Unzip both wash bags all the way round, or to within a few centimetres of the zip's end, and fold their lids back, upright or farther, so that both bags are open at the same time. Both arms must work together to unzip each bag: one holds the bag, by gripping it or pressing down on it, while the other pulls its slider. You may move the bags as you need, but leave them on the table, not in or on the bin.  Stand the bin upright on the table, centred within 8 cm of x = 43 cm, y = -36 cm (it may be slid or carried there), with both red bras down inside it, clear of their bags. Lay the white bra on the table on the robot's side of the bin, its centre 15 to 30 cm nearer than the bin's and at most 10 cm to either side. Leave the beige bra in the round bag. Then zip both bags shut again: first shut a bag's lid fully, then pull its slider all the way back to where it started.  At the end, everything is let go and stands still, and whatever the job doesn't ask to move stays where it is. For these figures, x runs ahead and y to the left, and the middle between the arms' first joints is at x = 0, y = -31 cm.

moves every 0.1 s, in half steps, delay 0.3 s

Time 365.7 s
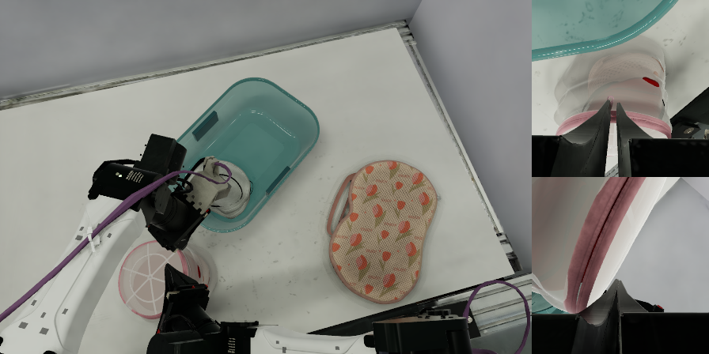C571 R454671267435555552431428490000 L461675280523597495570480431009

R672758463472486390500 L447516532494446500492
R672758463472486390500 L438518534489434503492
R670758463472486390500 L431520530484426504492
R672758463472486390500 L425522526482424508492
R672760463472486390500 L421522517479422509492
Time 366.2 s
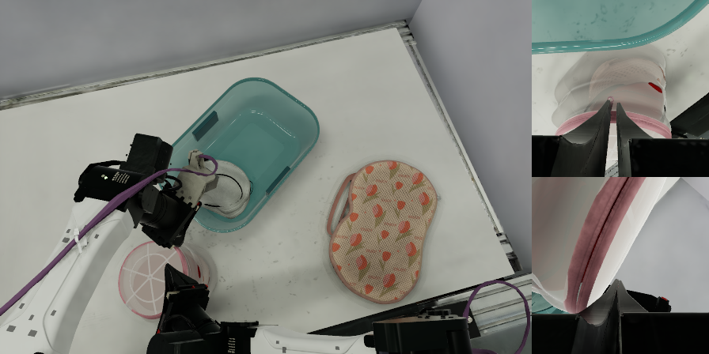C571 R454671267435555552431428490000 L460676282526597499578479441009

R672758463472486390500 L421524511477422511492
R670758463472486390500 L419524502477420511492
R670758463472486390500 L419524496475420510492
R672758463472486390500 L419524488475420510492
R672758463472486390500 L420524482475418510492
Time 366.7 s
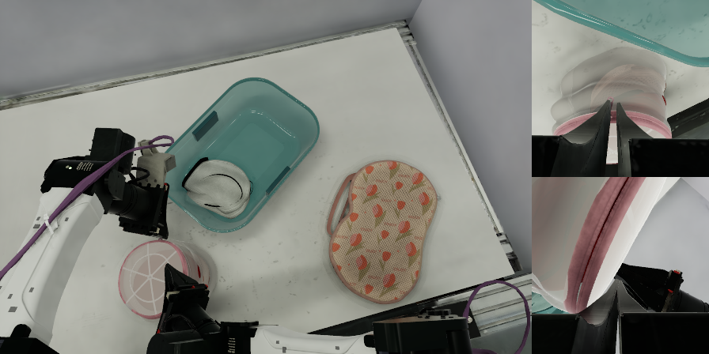C571 R454671267435555552431428490000 L450678286529596502595472486009

R672758463472486390500 L423524472473418510492
R670758463472486390500 L424522466473418510492
R672758463474486390500 L430520458473420510492
R672758463474486390500 L436520453475420510492
R672758463474486390500 L442518446473420510492
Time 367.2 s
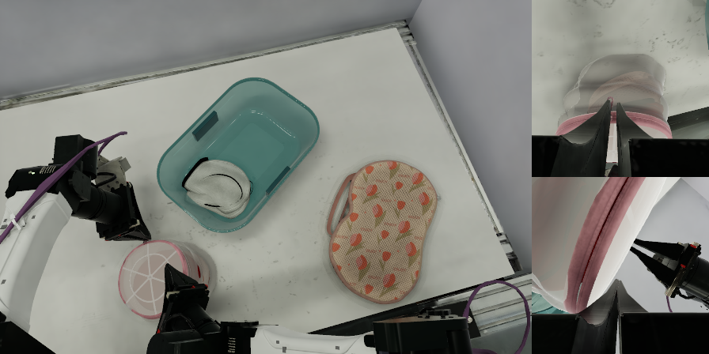C571 R454671267434555552431428490000 L439681285529596503590471534009

R670756463474486390500 L445518441473420510492
R670756463474486390500 L451516434469420509492
R670756463474486392500 L456514429469420509492
R670756463474486390500 L463514425467420508492
R670756463474486392500 L468512422465418508492
